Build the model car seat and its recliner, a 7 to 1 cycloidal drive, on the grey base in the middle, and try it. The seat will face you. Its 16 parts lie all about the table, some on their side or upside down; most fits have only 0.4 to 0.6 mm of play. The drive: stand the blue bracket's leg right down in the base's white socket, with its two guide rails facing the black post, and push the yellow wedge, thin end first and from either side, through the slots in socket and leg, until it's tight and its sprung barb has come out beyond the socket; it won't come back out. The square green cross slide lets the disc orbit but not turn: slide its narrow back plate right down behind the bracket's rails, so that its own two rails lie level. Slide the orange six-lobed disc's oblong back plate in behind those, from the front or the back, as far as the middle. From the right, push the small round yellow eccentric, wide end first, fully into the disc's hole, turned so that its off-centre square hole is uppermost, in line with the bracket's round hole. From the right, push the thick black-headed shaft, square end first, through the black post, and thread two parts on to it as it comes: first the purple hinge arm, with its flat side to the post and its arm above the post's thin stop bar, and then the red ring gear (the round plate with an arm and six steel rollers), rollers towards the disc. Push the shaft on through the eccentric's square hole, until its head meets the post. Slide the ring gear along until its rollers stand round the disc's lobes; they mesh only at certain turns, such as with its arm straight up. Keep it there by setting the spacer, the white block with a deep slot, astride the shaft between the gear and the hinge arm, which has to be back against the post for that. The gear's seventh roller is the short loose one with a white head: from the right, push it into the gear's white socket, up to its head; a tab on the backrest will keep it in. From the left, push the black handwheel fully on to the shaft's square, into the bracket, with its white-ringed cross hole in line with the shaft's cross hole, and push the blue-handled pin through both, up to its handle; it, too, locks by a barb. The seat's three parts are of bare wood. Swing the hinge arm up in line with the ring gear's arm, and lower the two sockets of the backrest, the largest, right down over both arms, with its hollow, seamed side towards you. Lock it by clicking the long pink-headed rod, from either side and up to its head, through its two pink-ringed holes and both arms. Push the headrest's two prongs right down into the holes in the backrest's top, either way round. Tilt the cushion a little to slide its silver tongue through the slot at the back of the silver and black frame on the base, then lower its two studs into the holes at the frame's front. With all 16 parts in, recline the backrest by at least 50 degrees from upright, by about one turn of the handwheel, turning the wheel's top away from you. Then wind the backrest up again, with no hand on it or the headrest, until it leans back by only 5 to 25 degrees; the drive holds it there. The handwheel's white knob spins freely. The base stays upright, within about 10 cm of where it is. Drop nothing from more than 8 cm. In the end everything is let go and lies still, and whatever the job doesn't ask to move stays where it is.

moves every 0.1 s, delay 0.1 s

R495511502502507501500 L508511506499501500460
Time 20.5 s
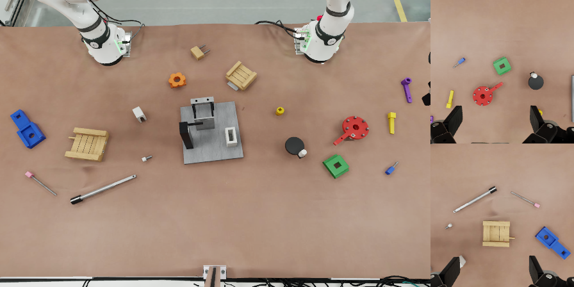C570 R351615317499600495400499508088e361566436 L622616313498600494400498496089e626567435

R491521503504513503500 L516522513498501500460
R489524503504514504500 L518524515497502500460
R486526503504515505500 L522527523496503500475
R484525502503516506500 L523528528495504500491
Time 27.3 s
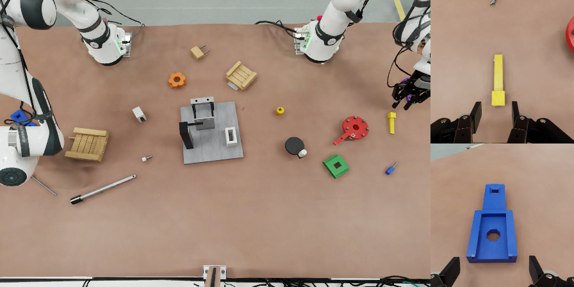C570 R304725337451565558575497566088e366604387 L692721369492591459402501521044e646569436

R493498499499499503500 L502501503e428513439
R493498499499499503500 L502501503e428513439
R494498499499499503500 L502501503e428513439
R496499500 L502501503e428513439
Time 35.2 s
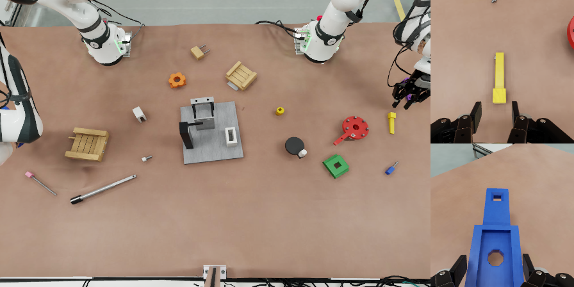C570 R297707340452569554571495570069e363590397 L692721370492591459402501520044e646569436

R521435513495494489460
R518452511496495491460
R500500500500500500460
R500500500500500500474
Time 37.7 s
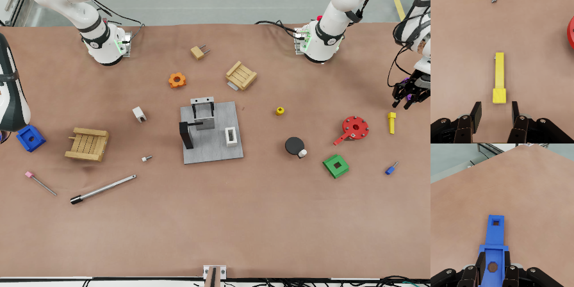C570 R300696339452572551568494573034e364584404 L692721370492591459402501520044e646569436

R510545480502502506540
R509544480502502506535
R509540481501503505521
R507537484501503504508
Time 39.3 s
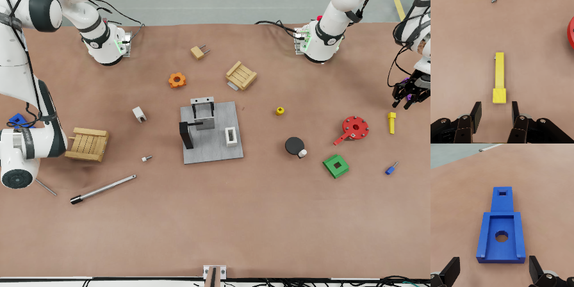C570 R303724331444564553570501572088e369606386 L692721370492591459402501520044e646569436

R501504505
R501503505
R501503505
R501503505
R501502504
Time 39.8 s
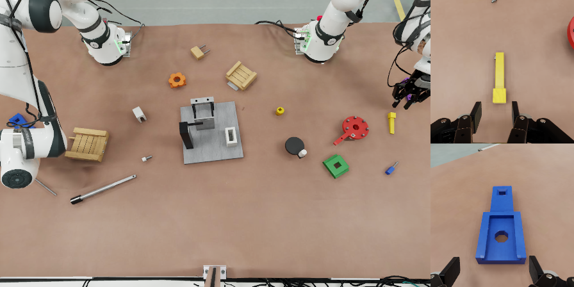C570 R302725332445564554570501571088e369606386 L692721370492591459402501520044e646569436

R502501503
R502500502
R503499501
R502498500
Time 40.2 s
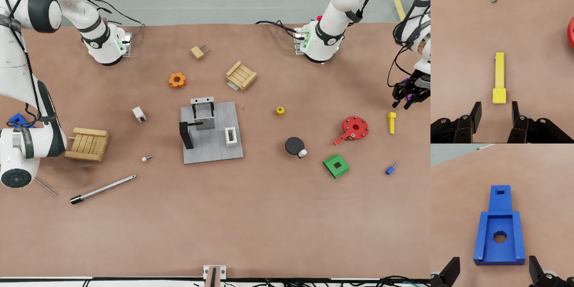C570 R302726333446564554571501571088e369606386 L692721370492591459402501520044e646569436

R502498500
R502498500
R501498500
R501498501
R501498501
R501498501
R500498501
R500499501
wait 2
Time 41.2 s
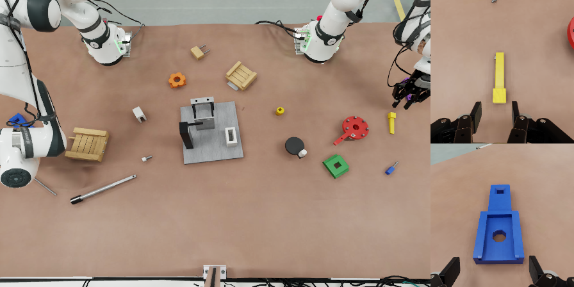C570 R303725333446565554571501570088e368605386 L692721370492591459402501520044e646569436

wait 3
R499500503502500501500
R498500506
R497501506
R497501505
R497500503
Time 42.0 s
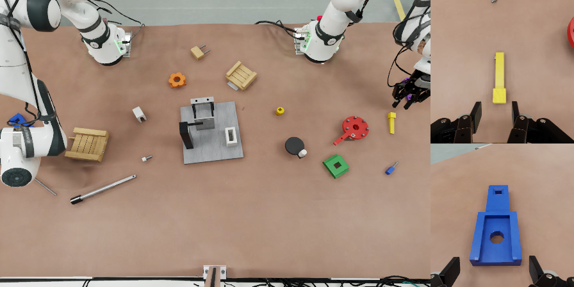C570 R303726334446564555571500570088e368605386 L692721370492591459402501520044e646569436

R497500502
R497499501
R497499500
R497499500
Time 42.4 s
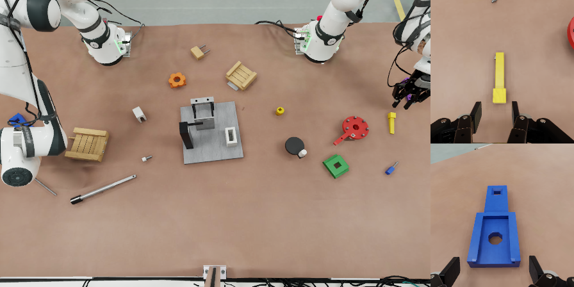C570 R303726335446564555571499570088e368605386 L692721370492591459402501520044e646569436

R497499500
R497499500
R497499500
R497499500
R497499499
R497499499
R498499499
R498499499
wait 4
R498501500
R497502501
R495505503
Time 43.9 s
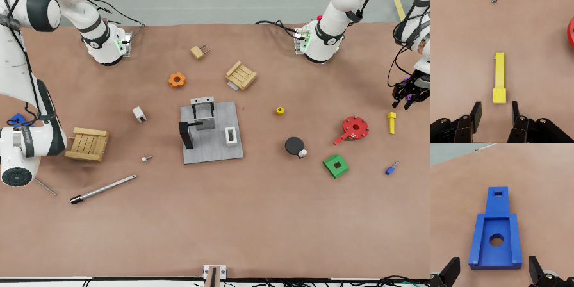C570 R302726335446564555571500570088e368605386 L692721370492591459402501520044e646569436

R494507505
R493508505
R494509504
R494510503
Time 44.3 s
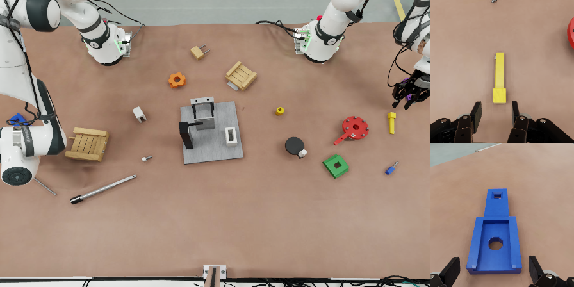C570 R301726336446563556571499570088e368605386 L692721370492591459402501520044e646569436

R494511502
R493511502
R492512503
R491513503
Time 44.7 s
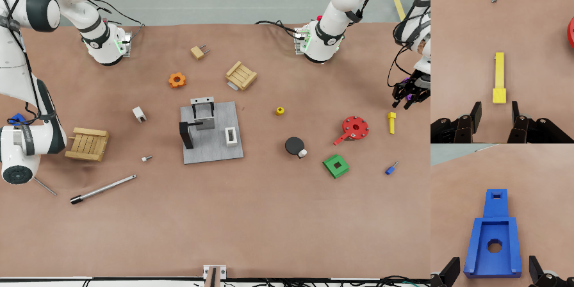C570 R300727338446563556571499570088e368605386 L692721370492591459402501520044e646569436

R491514504
R493513502
R493512502
R493512502
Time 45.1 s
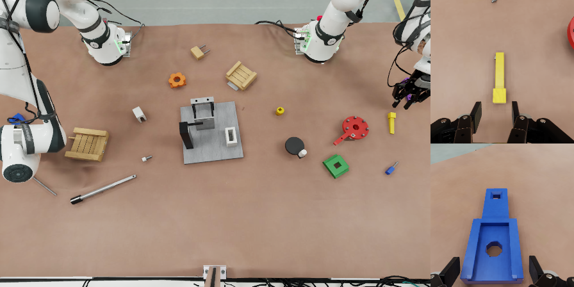C570 R298729339446563556571499570088e367605386 L692721370492591459402501520044e646569436

R493511502
R493512502
R493512502
R494511501
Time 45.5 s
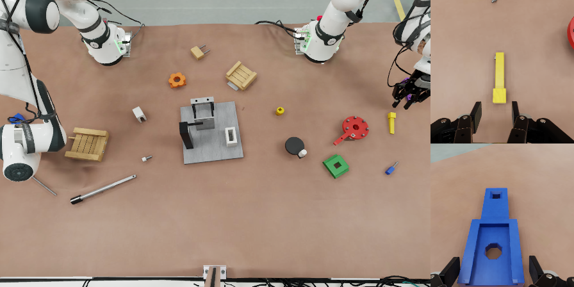C570 R297730340446563556571499570088e367606386 L692721370492591459402501520044e646569436

R495509500
R496508499
R496507498
R496507498
R496507498
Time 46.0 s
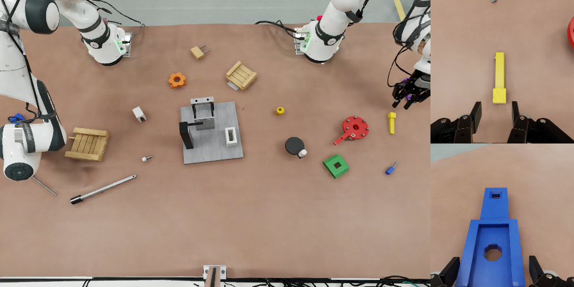C570 R297731341446563556571499570088e367606386 L692721370492591459402501520044e646569436

R497506499
R498505499
R499503499
hold
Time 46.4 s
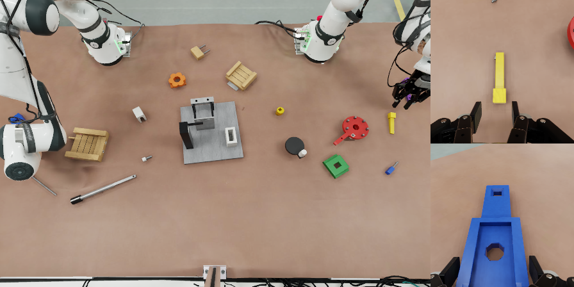C570 R296733341446563555571500570088e367607386 L692721370492591459402501520044e646569436

hold
R501499498
R501499498
R501499498
R501499499
R501499498
R501499499
R501499499
R501499499
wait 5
R500499501501501500460
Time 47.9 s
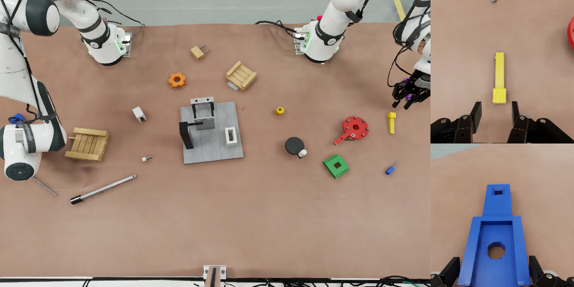C570 R296733340445563555571500571088e367607385 L692721370492591459402501520044e646569436

R500499501501501500460
R500499501501501500460
R500500501501501500460
R500499501501501500460
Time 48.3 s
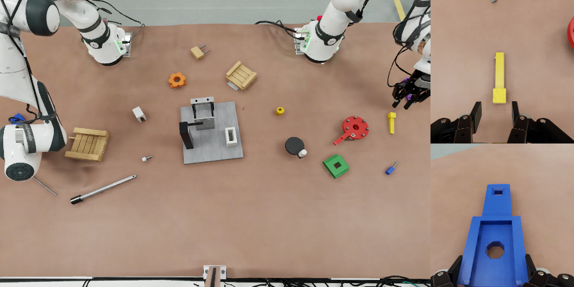C570 R296733340445563555571500571077e367607385 L692721370492591459402501520044e646569436

R500499501501501500460
hold
hold
hold
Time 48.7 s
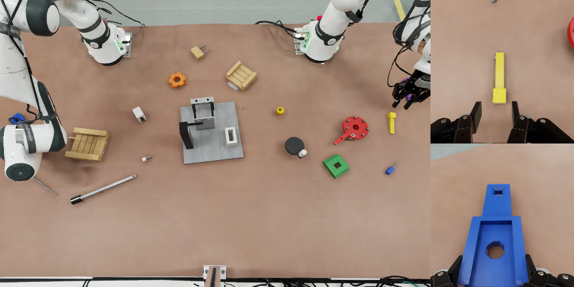C570 R296733341445563556571500570077e367607385 L692721370492591459402501520044e646569436

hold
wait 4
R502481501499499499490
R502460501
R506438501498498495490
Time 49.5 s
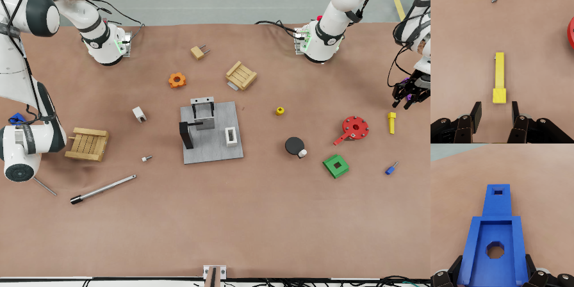C570 R296732340446563556571500570077e366606386 L692721370492591459402501520044e646569436

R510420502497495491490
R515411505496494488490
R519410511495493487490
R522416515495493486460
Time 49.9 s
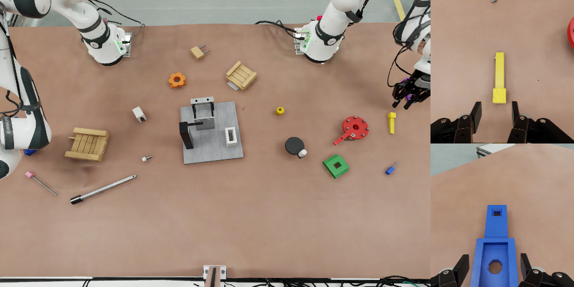C570 R297712336448567553570497571064e366596393 L692721370492591459402501520044e646569436

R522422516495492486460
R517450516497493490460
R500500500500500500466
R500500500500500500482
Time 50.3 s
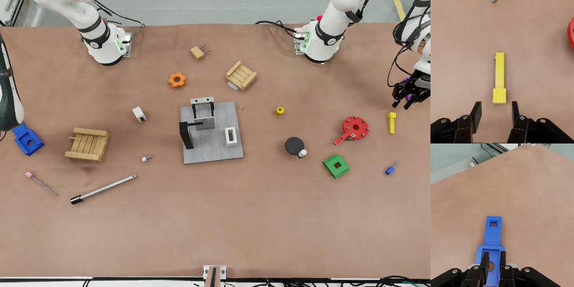C570 R301688337454575548567493574012e364581406 L692721370492591459402501520044e646569436

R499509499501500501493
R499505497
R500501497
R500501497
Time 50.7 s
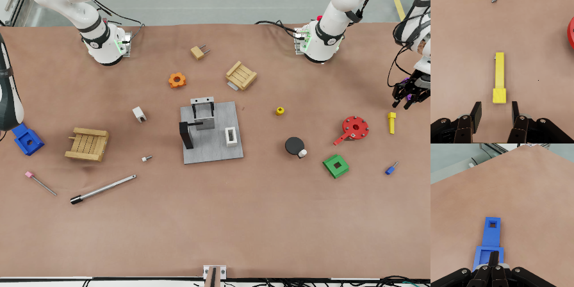C570 R301689338454574549567492574000e364581406 L692721370492591459402501520044e646569436

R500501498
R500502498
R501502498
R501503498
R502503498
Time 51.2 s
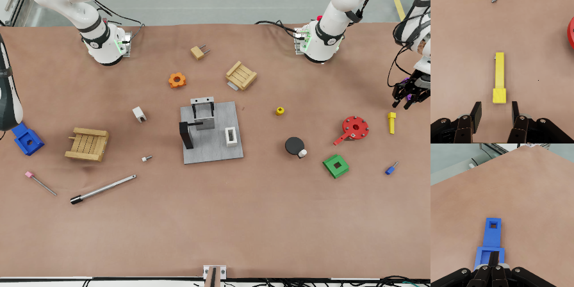C570 R300689337454574549567493574000e364581406 L692721370492591459402501520044e646569436

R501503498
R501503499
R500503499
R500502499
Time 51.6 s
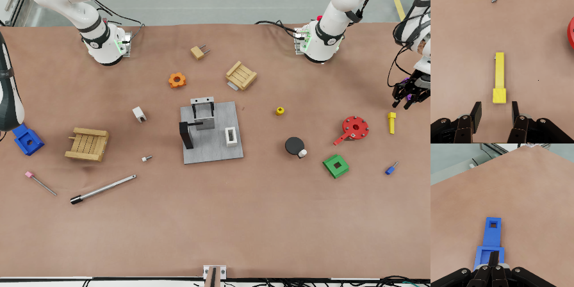C570 R301689337453574549567493574000e364582406 L692721370492591459402501520044e646569436

hold
hold
hold
hold
R502512496501500501540
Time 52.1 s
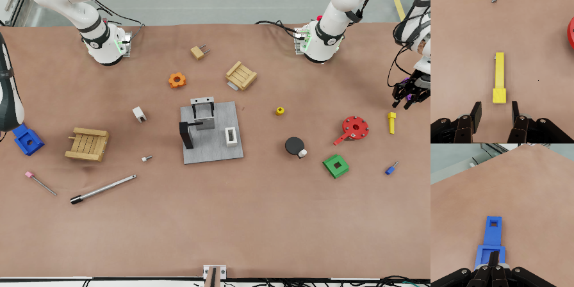C570 R301689337454574549567493574000e364582406 L692721370492591459402501520044e646569436

R504525492501501503540
R505537487502501505540
R506545483502502507540
R507544481502502508540
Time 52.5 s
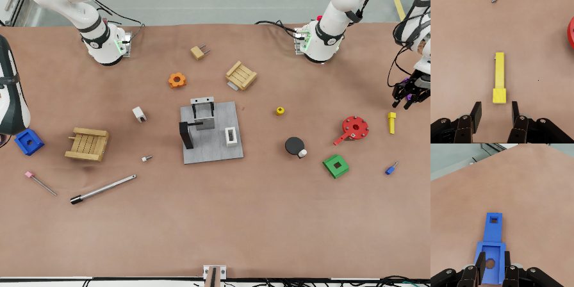C570 R302696336453573549567494574034e365585402 L692721370492591459402501520044e646569436

R506544480502502508540
R506543480502502508534
R505540481502502507521
R504537484502502507508
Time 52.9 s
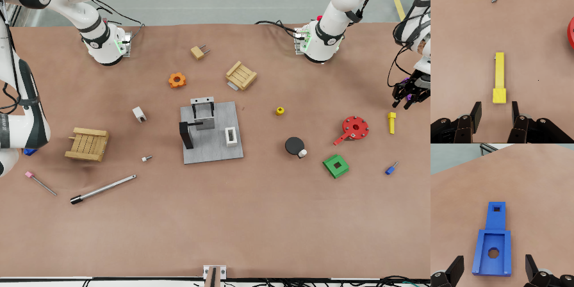C570 R304709331448568551568496573084e368595393 L692721370492591459402501520044e646569436

R502532487501502506500
R501526490501503505500
R501520492500503504500
R501514493500502503500
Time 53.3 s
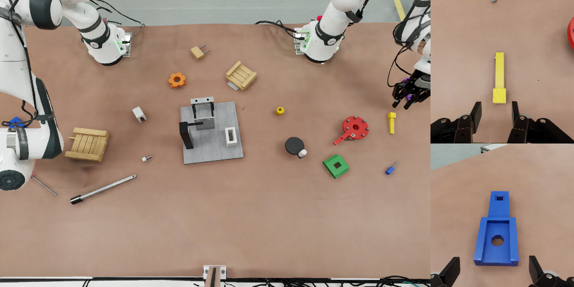C570 R304720328445565553569499573088e370605387 L692721370492591459402501520044e646569436

R500509498
R498507501
R497506504
R496506504
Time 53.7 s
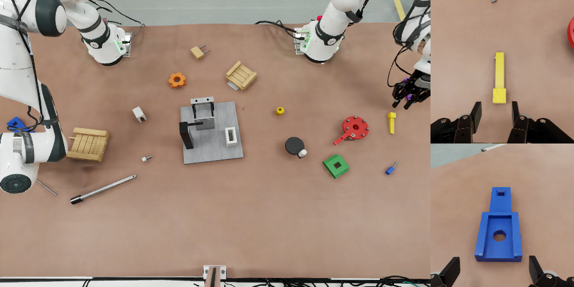C570 R304723327444564553569500573088e371608385 L692721370492591459402501520044e646569436

R495507505
R494508505
R495506505
R497504505
